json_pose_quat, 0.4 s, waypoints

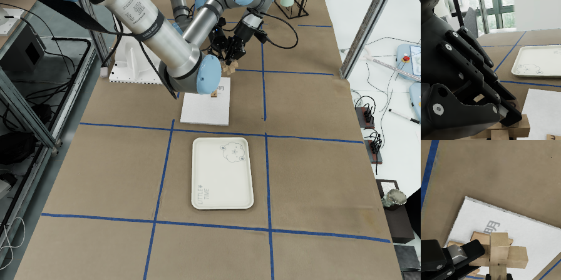R 421 -125 153, -44 -32 -84, 40 -90 14, 20. L 421 -95 118, 41 -80 -43, -91 -38 -15, 20. Camera 409 -1138 998, -4 57 -82, 100 6 0
{"right": {"position": [0.421, -0.125, 0.153], "rotation": [0.122, 0.941, 0.181, -0.258], "gripper": 0.020}, "left": {"position": [0.421, -0.095, 0.118], "rotation": [0.240, 0.682, -0.500, 0.477], "gripper": 0.020}}

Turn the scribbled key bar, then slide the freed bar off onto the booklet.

{"right": {"position": [0.419, -0.121, 0.155], "rotation": [0.138, 0.942, 0.170, -0.254], "gripper": 0.000}, "left": {"rotation": [0.241, 0.681, -0.499, 0.479], "gripper": 0.000}}
